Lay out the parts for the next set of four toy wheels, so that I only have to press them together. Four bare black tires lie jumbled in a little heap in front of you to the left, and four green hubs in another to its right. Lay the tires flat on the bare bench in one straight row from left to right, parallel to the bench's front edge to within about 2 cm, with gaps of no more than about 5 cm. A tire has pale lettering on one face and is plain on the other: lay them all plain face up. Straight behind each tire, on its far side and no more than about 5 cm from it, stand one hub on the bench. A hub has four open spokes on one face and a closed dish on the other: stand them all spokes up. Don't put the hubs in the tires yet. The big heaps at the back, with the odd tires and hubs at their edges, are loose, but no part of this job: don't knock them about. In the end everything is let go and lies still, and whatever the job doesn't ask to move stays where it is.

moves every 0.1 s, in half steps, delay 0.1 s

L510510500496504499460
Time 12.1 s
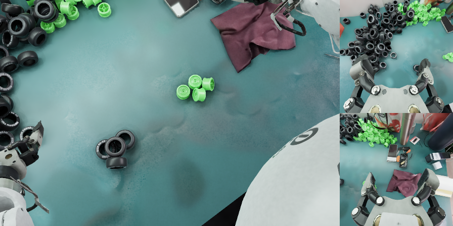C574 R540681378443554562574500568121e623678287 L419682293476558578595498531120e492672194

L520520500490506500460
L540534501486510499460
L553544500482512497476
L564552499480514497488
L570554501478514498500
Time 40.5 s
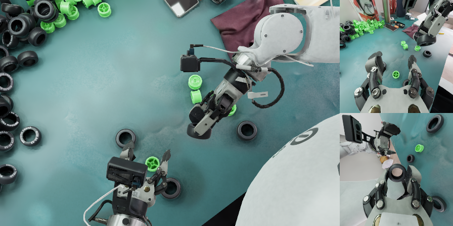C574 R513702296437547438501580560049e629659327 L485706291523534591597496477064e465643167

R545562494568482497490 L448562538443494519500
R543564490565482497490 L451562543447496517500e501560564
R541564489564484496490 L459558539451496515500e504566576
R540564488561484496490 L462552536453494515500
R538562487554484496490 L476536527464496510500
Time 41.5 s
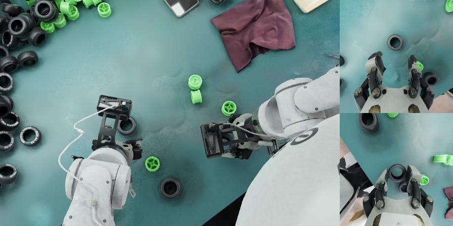C574 R528729294449586491483500599049e632659324 L470728300507585552599502483064e462657190

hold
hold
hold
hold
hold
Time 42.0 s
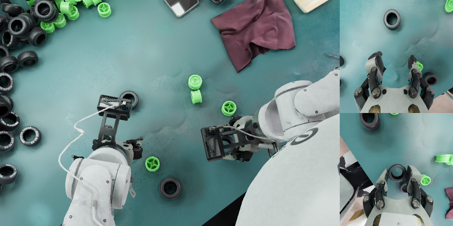C574 R529729294449586491483500599049e632659324 L471728300507585552599502483064e462657190

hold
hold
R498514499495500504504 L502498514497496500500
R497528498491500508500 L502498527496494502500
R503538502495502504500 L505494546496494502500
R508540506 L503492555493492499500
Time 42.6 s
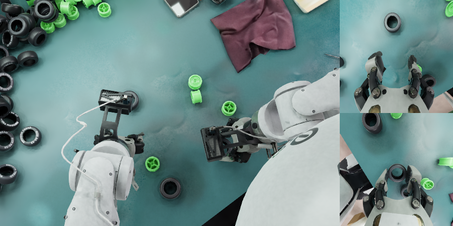C574 R527732293446583488483503598049e633660323 L471729303506587550599502486064e463659194

R503528502 L501490567493492499500
R501516496 L500490568494492501500
R496508495499500502518 L503496565494492501500
R498504496497500500518 L502500562494492501500
R498490496498500499512 L500506548494492501500
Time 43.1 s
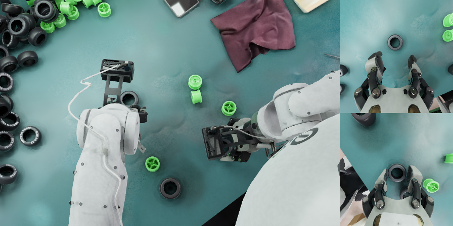C574 R528738294446584488484504599063e633660322 L472728320503590543600500493064e467663212

R498478496500504500500 L499508537494494501500
R494460505498516499500 L497506518
R496454515498526496500 L497500508
R486456545499540494500
R480462568496552492500
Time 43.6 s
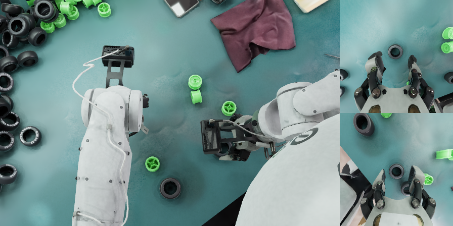C574 R528730297448585496499504600065e632661322 L472729325502591541600500496064e469664220

R466468593496560492483
R458474609497564490483e449530488
R458486614499564492490e438534485
R457496608498564493500
R467506588496560492500
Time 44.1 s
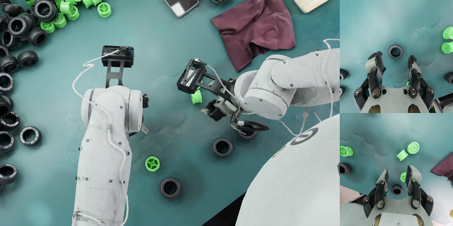C574 R521725322461590520554504584049e622666320 L472729325501591541600500496064e468664220

R468504577498556493500
R476508550498540493500e442520480
R480506535498528496500e454520475
R490508510497516498500
R497504500
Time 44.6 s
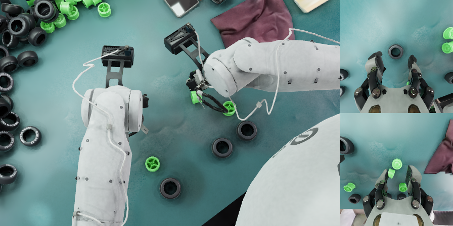C574 R516727337477592531582501558049e608670317 L472729325501591541600500496064e469664220

hold
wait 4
L499518504
L498536509500500497500
L501544508
L501540508
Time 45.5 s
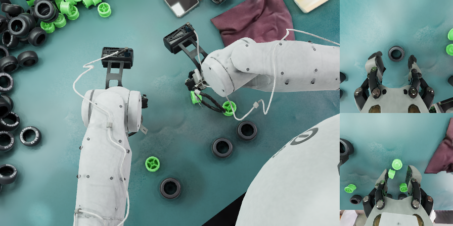C574 R516727337478592531582501557049e607670317 L472733326502591541600500496064e469664222

L504532508
L502524507
L501512506500500500477
L502506504500500500477
L502500504503500500485
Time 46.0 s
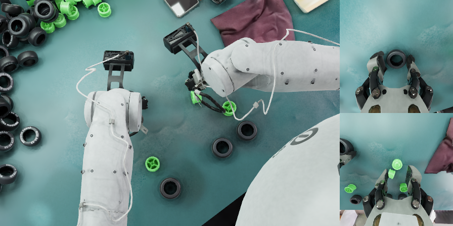C574 R516727337478592531582501557049e607670317 L472740327502592540600500496053e471665224

L503500502503500500491
L503488500500500500492
L503476500500500500493
L497460500
L490448500
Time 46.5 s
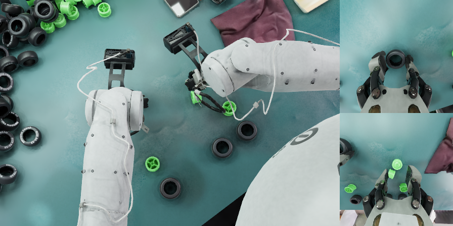C574 R516727337478592531582501557049e607670317 L472737327502592540600500496049e471665223

L481448498
L475454496
L469456491
L463454489
L468460493
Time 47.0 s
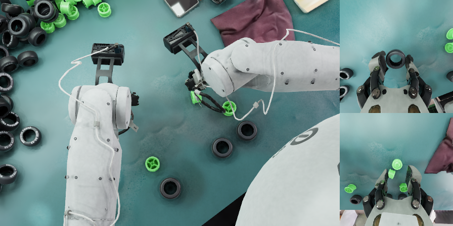C574 R516727337478592531582501557049e607670317 L466726325502591540600500496049e466662221

L476468494
L490482497
L496492499
hold
hold
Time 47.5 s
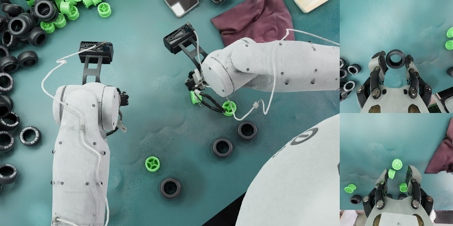C574 R516727337478592531582501557049e607671317 L462721324501591541600500497049e464661219

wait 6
R498518503
R494536508
R497544508
R498542506e493522454
R498534503e494522452 L511502493500504500478
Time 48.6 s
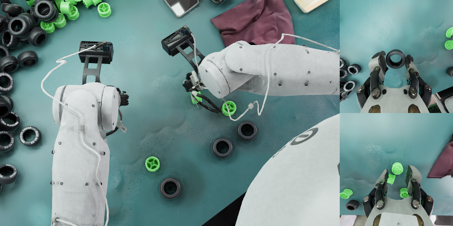C574 R514733339478592532582500557049e606672314 L462721324502591541600500497049e463661218

R500530497 L522504484500510500490
R502516501499500502477 L542508469501514498490e490496470
R502506501499500502477 L555508459501516498490e492498461
R502502501500500500486e496510476 L568510444500518500490
R502502501500500500494e495510474 L581510438500518500490
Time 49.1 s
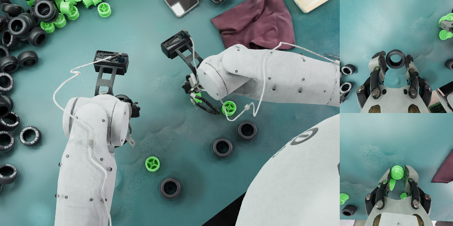C574 R514738340477592531582501557033e605675308 L471722317507591541599499486048e463660212

R501492496497502500494 L589512434500520500490
R503480500500502500494 L591512431501520498490
R504460511503500500504 L592514430501520498490
R511452516e506500499 L591514429501522498490
R516452525e508502496 L588516432501520498490
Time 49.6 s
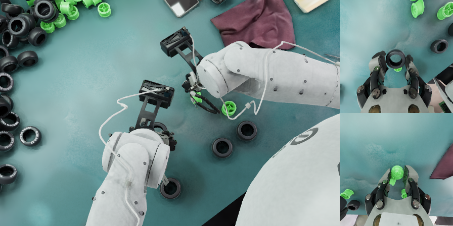C574 R514732339477593530582501557033e604675307 L493724300514590541595499469048e464661199

R519460525 L584520434501520498490
R524464528 L575522442501518498490
R532462540 L565522449500516500490e519504472
R527464536 L547518463500514500490e516504479
R522472530 L534516476500512497490
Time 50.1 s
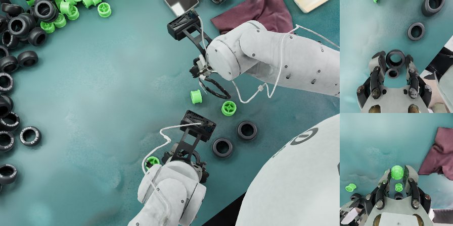C574 R518722344477593530582502557033e607674309 L511729286520590539589500454048e467660190

R515486519 L517508491501506498490
R509496515 L502504497
R508500509
R508500509
R508500509
R508500509
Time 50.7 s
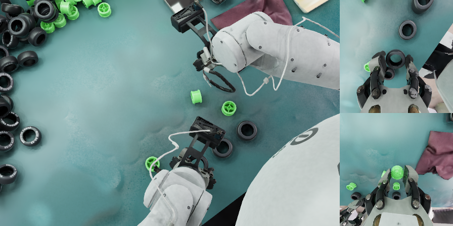C574 R520720346477592530582502557033e609674311 L515730284523589539587499451048e468660188

R505500506
R503500502
Re499504492
hold
R497500498
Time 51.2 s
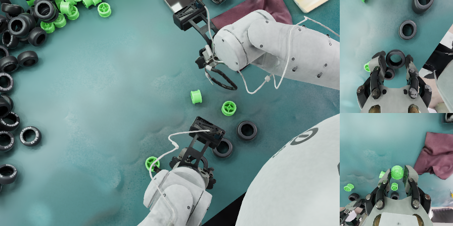C574 R521720348478592532582500557033e609674311 L515730284523589539587499451048e468660188

R494498495
R497498498
hold
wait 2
L501518498498500499490
L501536498
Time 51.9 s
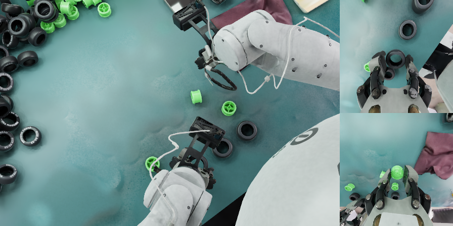C574 R521720347478592531582501557033e609674310 L515731284523589539587499451048e468661189

L501540498
L504536498498500499490
L503524500
L503516500
L503508500500502497517
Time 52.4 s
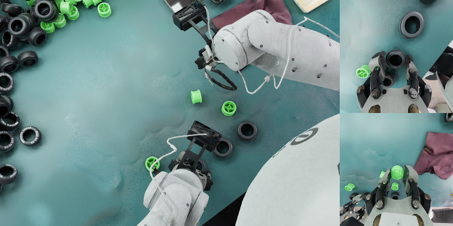C574 R521720347478592531582501557033e609674310 L514739284523590538587498451048e469662189

L503502500498502499517
R499490492504498511490 L502488501498498499513
R497480480507496521490 L500476503500498497500
R506474469513492533490 L502458507495494486500
R512468469519490545490 L499448507490488477500
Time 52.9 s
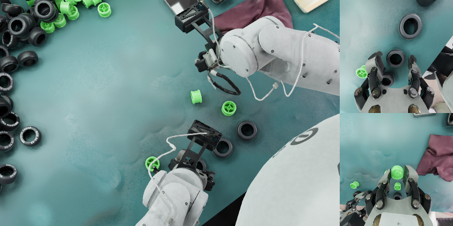C574 R519716344465587534580509559033e615675305 L515737284526589536588494452064e469662190

R516466459520490553490 L493442522487480467500
R517464455521490554490e614480391 L492444527483474457500
R521464450522488557490 L485438539480470451484
R520464447520488559490 L480432545478468447484
R522468449522488557490 L479424557478466447490
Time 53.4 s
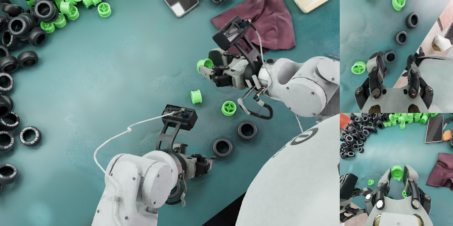C574 R518702335423546543560534572033e639672283 L515723288553580529585453475054e468662193

R516468449522488557490 L478424561476466446500
R514472453521488554490 L481420567477468444500
R510470455521488554490 L481422567477468444500
R503472457521488552490 L484422566478468447500
R499474462519490547490 L487424566478470450500e492498539
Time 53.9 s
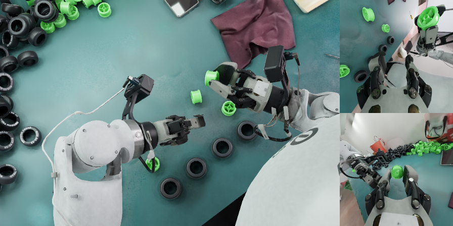C574 R520689322408488537529542586033e648666274 L512703302578553534552415513049e470665203

R494476472513492535490 L495432559481474453500e490496530
R489482479509494525490 L498446552482476458500
R493490489505498514490 L506460538487482467500
R497500498 L508468526491486475500
L506484512494492488500e500500500
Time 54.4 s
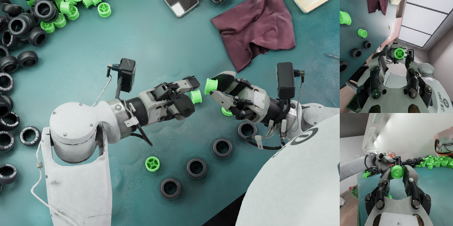C574 R519685316412463530514539591032e642670275 L512688315585528545513407534049e471666210

L502494504e491496498
hold
L502494501
L502496501
L502496501
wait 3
R500500500500500500505 L517500501
L533504503500498500500
